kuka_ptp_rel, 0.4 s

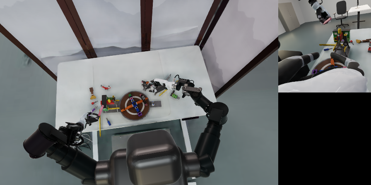R joints 73 -30 -4 59 -12 29 6, 454 -61 210, -40 91 -11, 90 38 -21, 21, tips -30 133 183, -35 170 191, -34 130 137, -57 133 135, -75 133 133. L joints -137 45 98 -128 -35 11 -20, 313 265 189, 33 -86 -40, 71 50 -50, 9, tips 45 134 179, 52 160 187, 48 129 136, 70 130 131, 89 132 128. Camera 40 19 1244, 36 -2 -93, -8 -100 -2

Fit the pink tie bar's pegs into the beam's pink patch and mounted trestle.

R: PTP_REL {A1 -2.09, A2 -0.35, A3 0.67, A4 1.44, A5 2.54, A6 -1.22, A7 0.45}
R: GRIP(26.0)
L: PTP_REL {A1 -1.54, A2 0.39, A3 -1.74, A4 -0.23, A5 -1.12, A6 -2.22, A7 0.74}
L: GRIP(0.0)
